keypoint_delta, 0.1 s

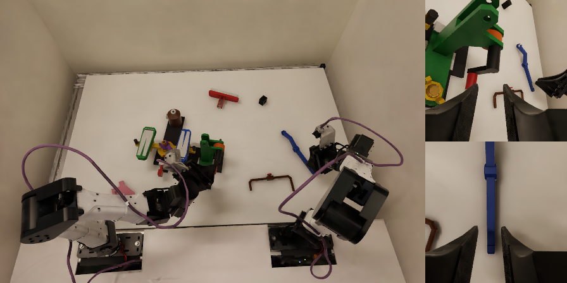R 353 893 439, -34 69 63, 88 1 47, 29. L -22 803 372, 34 25 91, 68 -73 -5, 32. Camera 945, -1 86 51, 100 1 0

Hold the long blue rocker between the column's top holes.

R500502500504497504496496500 L500500500497503500503497500
